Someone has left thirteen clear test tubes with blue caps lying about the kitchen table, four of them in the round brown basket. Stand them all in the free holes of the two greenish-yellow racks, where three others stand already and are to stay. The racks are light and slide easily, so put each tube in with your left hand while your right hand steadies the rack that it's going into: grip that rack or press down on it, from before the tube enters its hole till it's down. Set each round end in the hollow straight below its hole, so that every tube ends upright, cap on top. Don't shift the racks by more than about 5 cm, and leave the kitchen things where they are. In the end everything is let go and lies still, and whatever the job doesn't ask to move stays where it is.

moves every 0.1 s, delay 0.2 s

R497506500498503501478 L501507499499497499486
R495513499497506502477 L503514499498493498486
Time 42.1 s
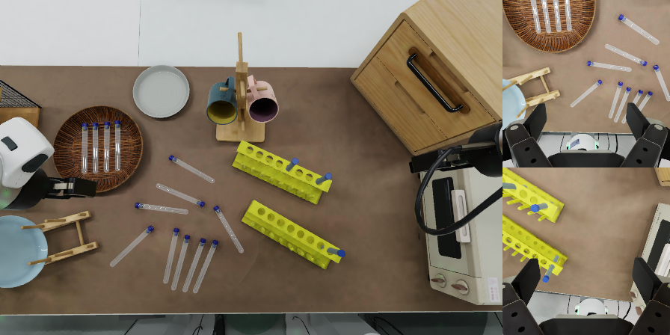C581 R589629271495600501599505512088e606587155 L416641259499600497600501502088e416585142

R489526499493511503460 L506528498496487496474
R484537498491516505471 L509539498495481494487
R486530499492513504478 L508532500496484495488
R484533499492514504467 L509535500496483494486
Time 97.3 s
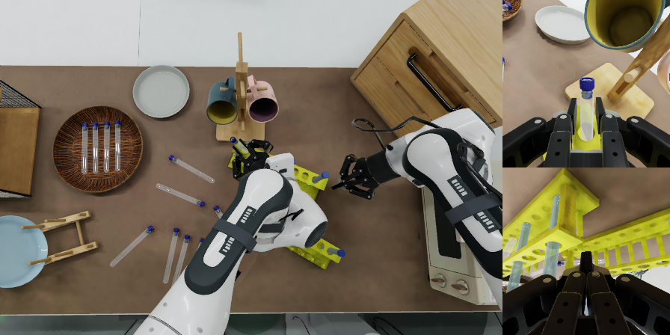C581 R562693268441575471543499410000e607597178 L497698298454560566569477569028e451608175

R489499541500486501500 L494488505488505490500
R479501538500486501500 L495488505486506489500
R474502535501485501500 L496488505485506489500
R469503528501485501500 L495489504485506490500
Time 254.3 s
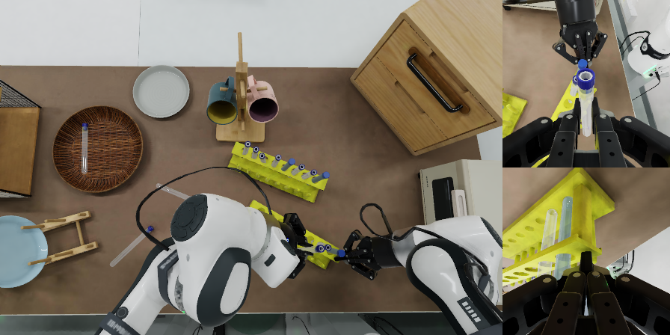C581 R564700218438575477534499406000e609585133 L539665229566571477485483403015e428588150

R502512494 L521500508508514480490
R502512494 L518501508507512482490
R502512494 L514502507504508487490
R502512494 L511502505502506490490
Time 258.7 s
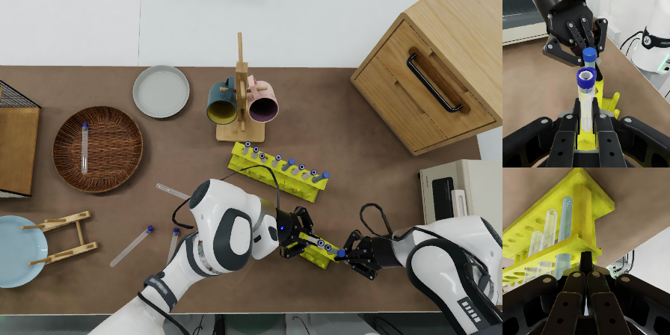C581 R564700218438575477534499406000e609585133 L548689231578554469463500407015e432596169

R502512494 L498514498
R502512494 L497514498
R502512494 L497514498501500502490
R502512494 L497511498
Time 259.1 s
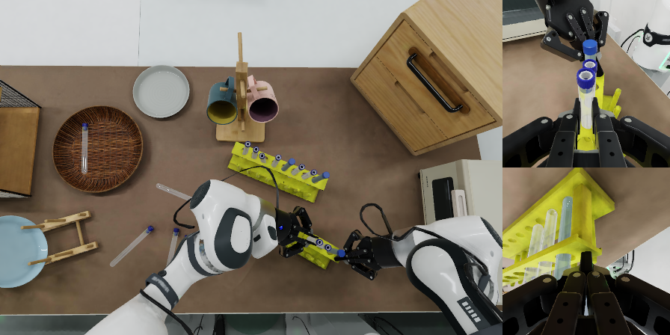C581 R564700218438575477534499406000e609585133 L548692231578554469463500407015e432596171

R502512494 L497509499
R502512494 L498507499
R502512494 L498506499
R502512494 L498505499502499502490
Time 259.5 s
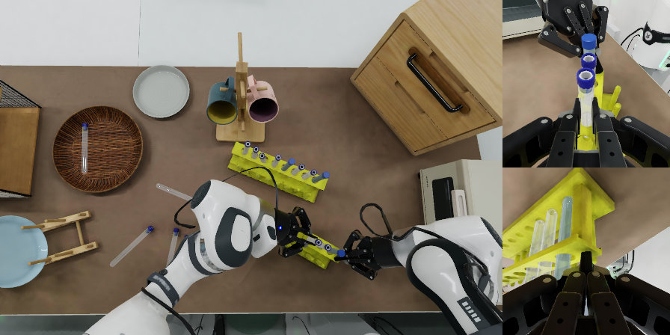C581 R564700218438575477534499406000e609585133 L548693231578554468463500407015e432597171

R502512494 L498505499502499502490
R502512494 L498505499
R502512494 L498504498
R502512494 L498503498
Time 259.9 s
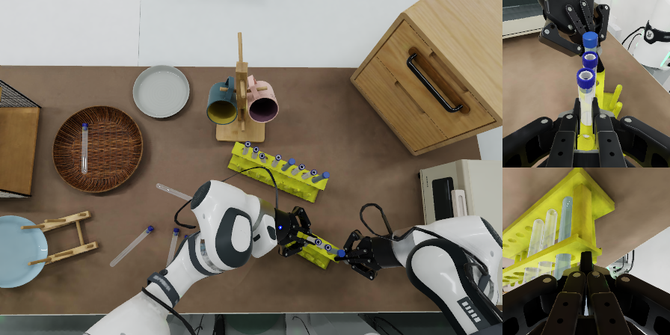C581 R564700218438575477534499406000e609585133 L548694232578554469463500407015e433597171

R502512494 L498501498
R502512494 L499500498
R502512494 L498500499
R502512494 L498500499
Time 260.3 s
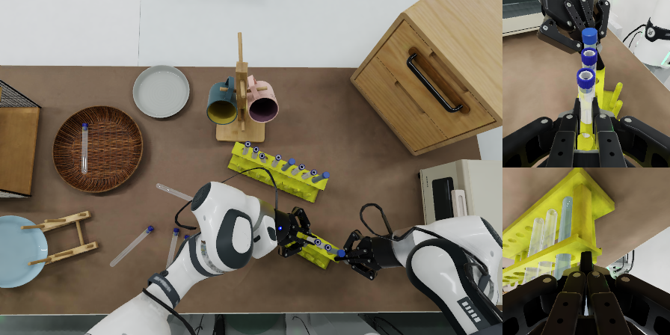C581 R564700218438575477534499406000e609585133 L548694231578555470464501407015e433597171

R502512494 L498500499
R502512494 L498500499
R502512494
R502512494
R502512494
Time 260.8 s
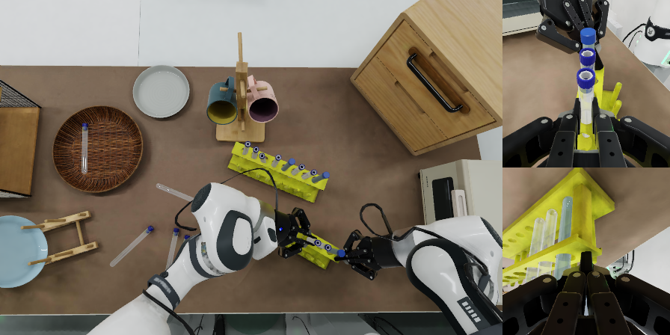C581 R564700218438575477534499406000e609585133 L547694231578555470464501407015e433597171

R502512494
R502512494
R502512494 L500500501500500500514
R502512494 L500499501500500500508
R502512494 L497497502500500500508
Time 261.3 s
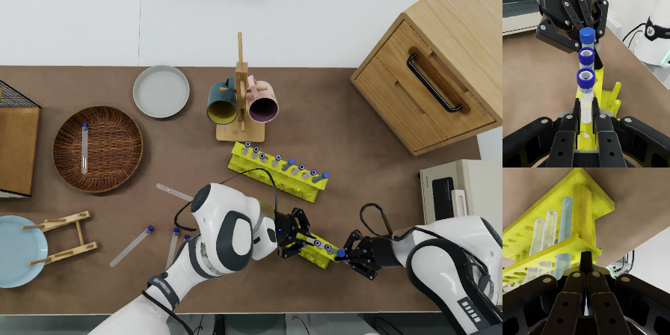C581 R564700218438575477534499406000e609585133 L547694231578556470464501407015e433596170

R502512494 L495494502
R502512494 L491490503
R502512494 L488487503
R502512494 L486486502
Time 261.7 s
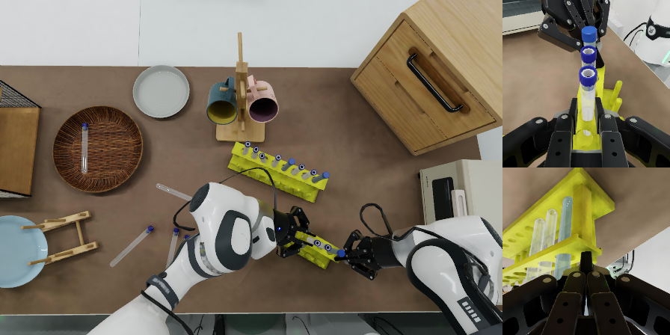C581 R564700218438575477534499406000e609585133 L546694232578556471464501407023e432596170

R502512494 L484486501
R502512494 L477486501497502500500
R502512494 L471487501497502500500
R502512494 L463490501495500502500
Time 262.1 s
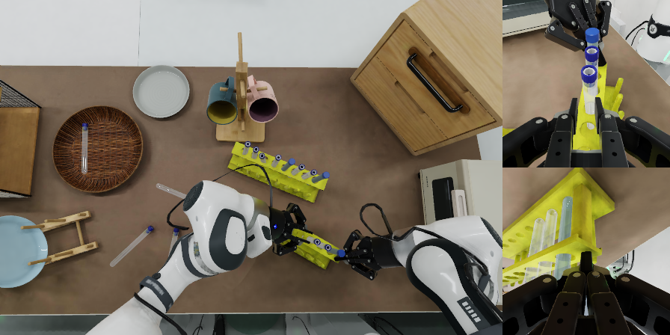C581 R564700218438575477534499406000e609585133 L543691234578557472465503407023e431595168

R502512494 L457493500494499503500
R502512494 L453497498491496508500
R502512494 L451500496488494513500
R502512494 L452502494486492517500
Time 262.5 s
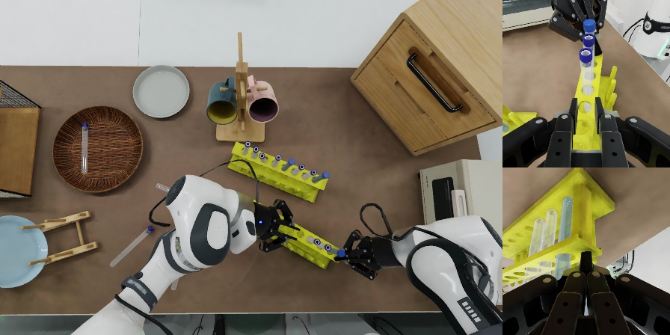C581 R564700218438575477534499406000e609585133 L532690237576558472466500406023e428593165

R502512494 L453503492485490519500
R502512494 L454506491485489520500
R502512494 L454508490485489521500
R502512494 L453509490485488521500
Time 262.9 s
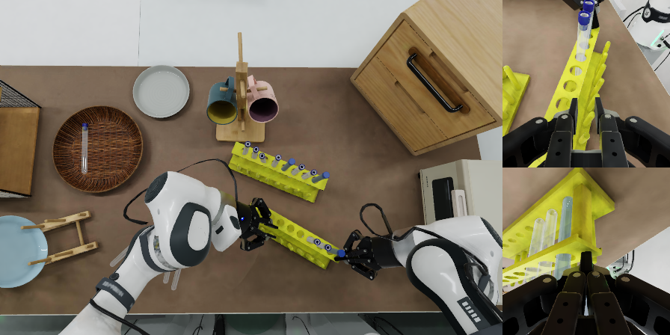C581 R564700218438575477534499406000e609585133 L518693237567569472477484404023e426591161

R502512494 L454510490485488521500
R502512494 L454511489486487521500
R502512494 L454512488487487521500
R502512494 L455513487487487521500
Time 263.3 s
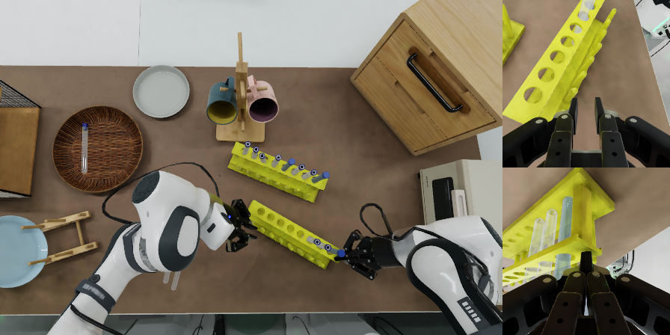C581 R564700218438575477534499406000e609585133 L504697236555578471494469405023e425589157

R502512494 L456513487488487521500
R502512494 L457513487488486521500
R502512494 L458512487489486522500
R502512494 L460512486489485522500
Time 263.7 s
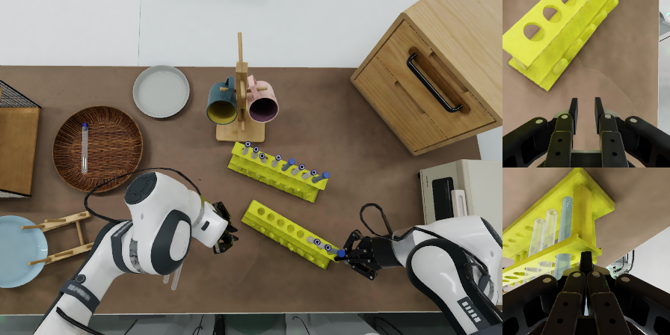C581 R564700218438575477534499406000e609585133 L491702234541586470514461409023e424588155

R502512494 L462511486490485521500
R502512494 L464510486490485521500
R502512494 L466510486490485521500
R502512494 L468509486490484521500
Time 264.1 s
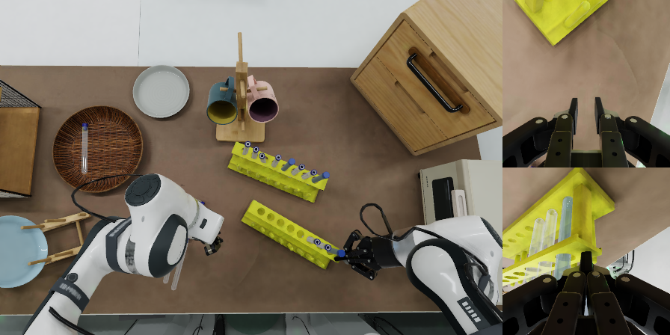C581 R564700218438575477534499406000e609585133 L480706231527591468536460416023e423588154

R502512494 L469509487491484521500
R502512494 L471509487491483521500
R502512494 L473509488491483521500
R502512494 L476508488491482520500
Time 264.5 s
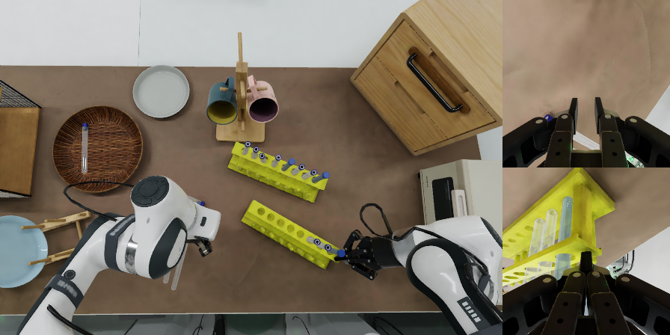C581 R564700218438575477534499406000e609585133 L470709228513593465557464426023e423588154

R502512494 L478508489491482520500
R502512494 L481509490492482519500
R502512494 L483509491492482519500
R502512494 L486507492491481519500
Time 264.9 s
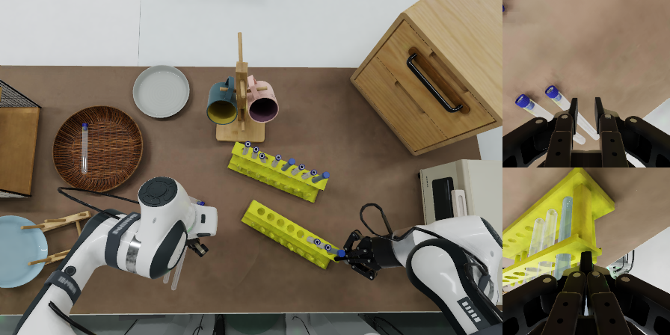C581 R564700218438575477534499406000e609585133 L463712225501592461576474440023e423588155

R502512494 L488506493491482518500
R502512494 L494504496493486514500
R502512494 L496503498493487513500
R502512494 L497502498493486513500
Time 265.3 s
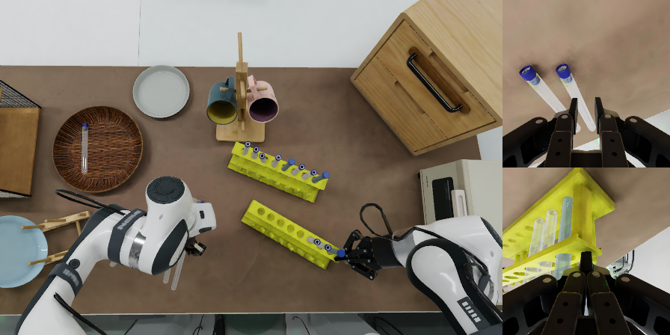C581 R564700218438575477534499406000e609585133 L458714222493590456589485456023e423589158

R502512494 L497501499493489511500
R502512494 L498501500494489510500
R502512494 L498502500494490509500
R502512494 L498501499494492508500
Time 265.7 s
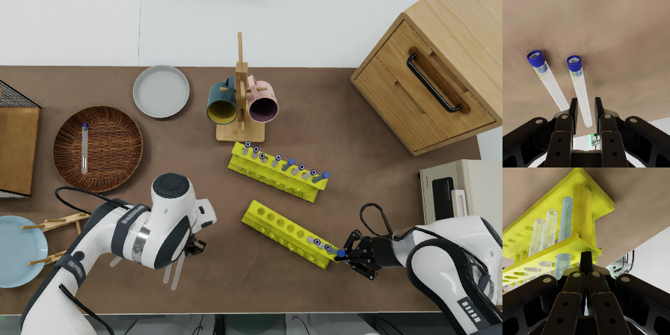C581 R564700218438575477534499406000e609585133 L456714221489587452595494468023e424590160

R502512494 L499501499495494506500
R502512494 L501500500495497504500
R502512494 L502500501496498502500
R502512494 L503499502496500501500
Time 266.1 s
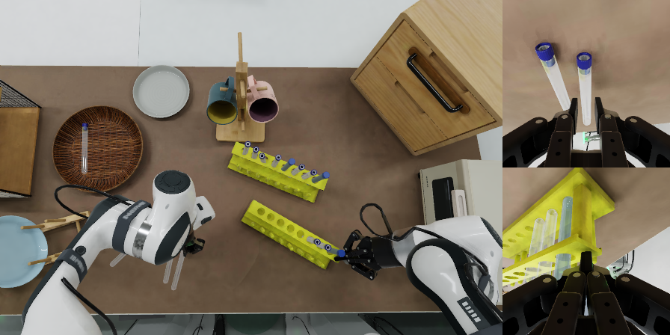C581 R564700218438575477534499406000e609585133 L454715221488586450597499476023e424591162

R502512494 L503499502496500501500
R502512494 L503499502496500501500
R502512494 L503500502497500501500
R502512494 L502500502
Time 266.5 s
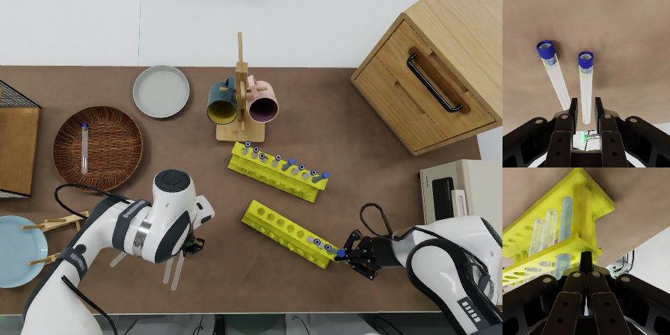C581 R564700218438575477534499406000e609585133 L455715221488585448597499476023e424591163

R502512494
R502512494
R502512494
R502512494
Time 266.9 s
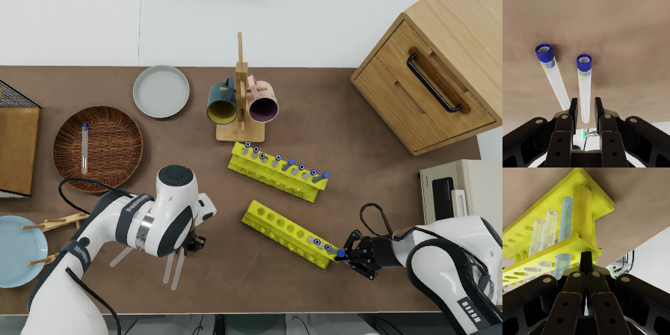C581 R564700218438575477534499406000e609585133 L455715221487583446597499476023e424592165

R502512494
R502512494
R502512494
R502512494
R502512494
R502512494
R502512494
R502512494 L499505498
R502512494 L498512498
R502512494 L498518498
R502512494 L499523499
R502512494 L501525501
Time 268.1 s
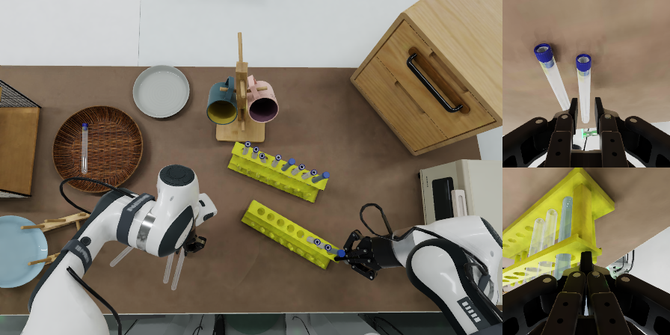C581 R564700218438575477534499406000e609585133 L455716220487583446597500476023e424592166

R502512494 L502526503
R502512494 L502524504
R502512494 L502521504
R502512494 L502518504
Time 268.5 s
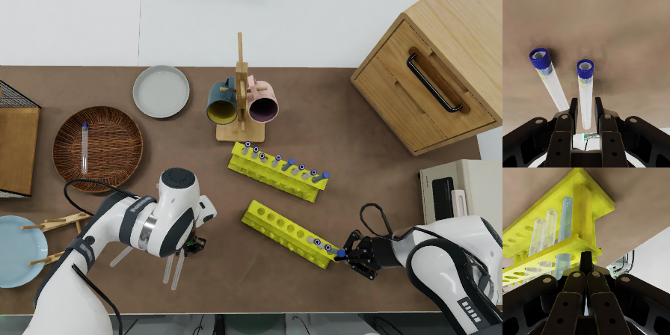C581 R564700218438575477534499406000e609585133 L454720220486583446597500476023e424593167

R502512494 L502516504
R502512494 L502513504502500499478
R502512494 L502511504502500499478
R502512494 L502510504502500499480
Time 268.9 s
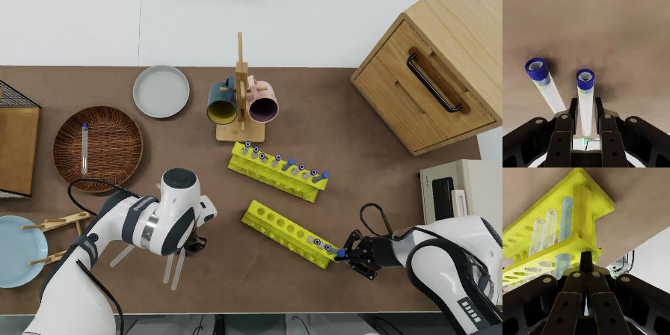C581 R564700218438575477534499406000e609585133 L454722220486583446597500476021e424594169

R502512494 L502510503502500499486
R502512494 L504501505502500499486
R502512494 L505491506502499499486
R502512494 L509479507502500498490
R502512494 L512468507
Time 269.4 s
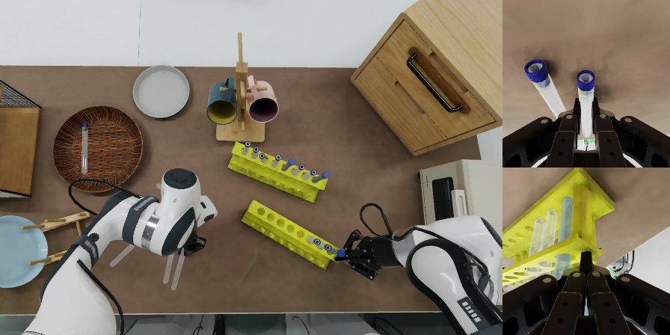C581 R564700218438575477534499406000e609585133 L455722220486583446597500476015e424594168

R502512494 L518456507502503494490
R502512494 L523447504501506491490
R502512494 L530444503502511485490
R502512494 L534445503502514481490
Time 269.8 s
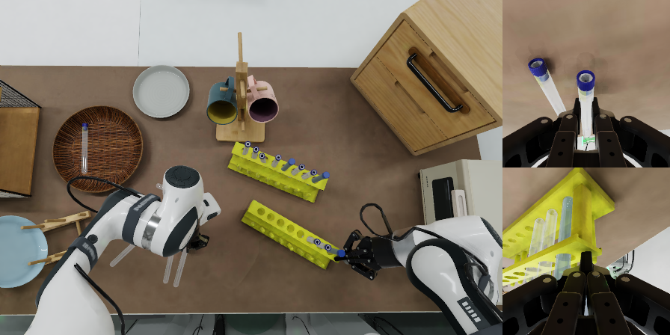C581 R564700218438575477534499406000e609585133 L459715224487586450596499473015e425592165

R502512494 L537449502503516478490
R502512494 L539452502503517477490
R502512494 L541456502503518476490
R502512494 L543458503504518476490
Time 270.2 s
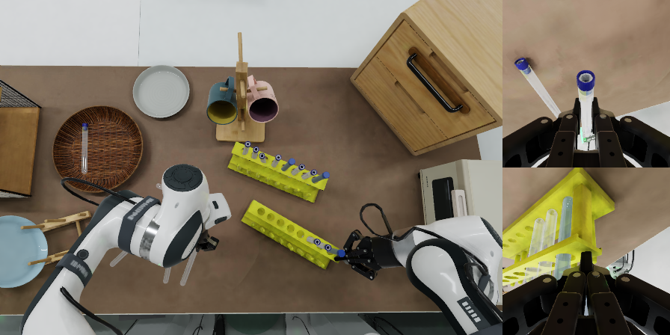C581 R564700218438575477534499406000e609585133 L470701226496590456590485459015e425590158

R502512494 L546461504504518476490
R502512494 L547464505505517476490
R502512494 L548467506506517476490
R502512494 L548470508507516477490
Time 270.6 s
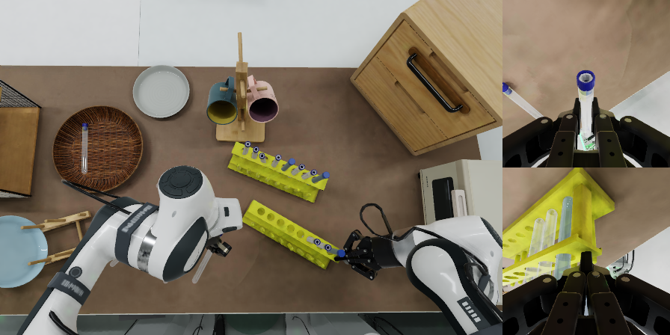C581 R564700218438575477534499406000e609585133 L483691227508592461577469444015e425588153

R502512494 L537477507505512482490
R502512494 L538478507506512481490
R502512494 L541478507506513480490
R502512494 L533482506505510483490
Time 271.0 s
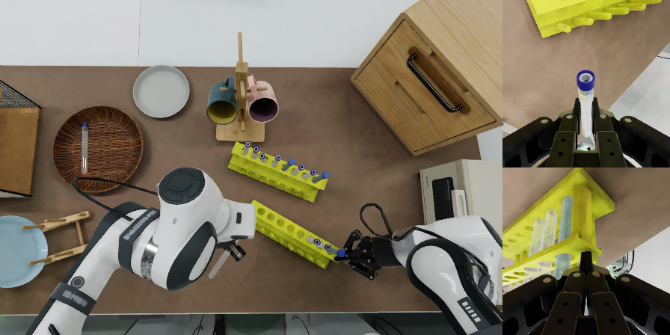C581 R564700218438575477534499406000e609585133 L494684229519592465562461432015e425588152

R502512494 L535481506506511482490
R502512494 L539480506507513480490
R502512494 L544479507509514478490
R502512494 L546479507510515477490
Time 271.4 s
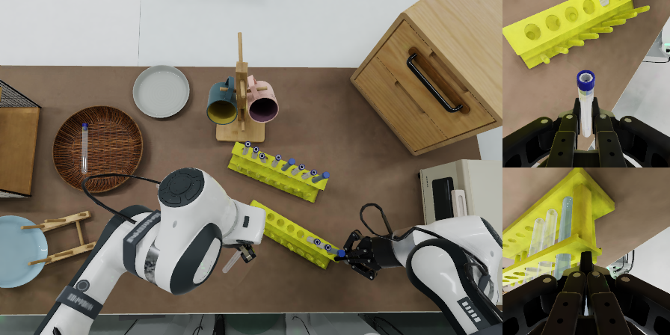C581 R564700218438575477534499406000e609585133 L504680230530590468548457424015e426588152

R502512494 L544480507510515477490
R502512494 L543481507511516476490
R502512494 L541482507511516476490
R502512494 L539484507511515476490
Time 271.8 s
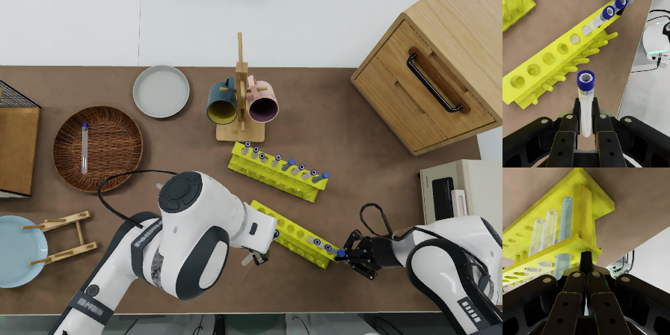C581 R564700218438575477534499406000e609585133 L516675232543585471527457414015e426588151

R502512494 L537486507511515477490
R502512494 L535488507511515477490
R502512494 L532490507512515477490
R502512494 L531490507512515477490
